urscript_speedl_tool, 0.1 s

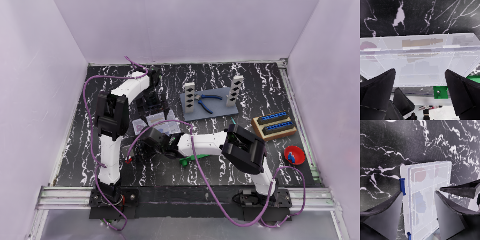R -169 866 414, -66 65 36, -24 -65 72, 53. L -134 885 534, 4 99 -10, 96 -1 28, 82. Camera 939, -2 86 51, 100 2 0

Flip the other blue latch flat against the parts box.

speedl(in_tool([-0.009, -0.007, 0.016, 0.00, 0.00, 0.00]), a=5) # right
rq_move(98) # right
speedl(in_tool([0.003, -0.002, 0.000, 0.00, 0.00, 0.00]), a=5) # left
rq_move(9) # left
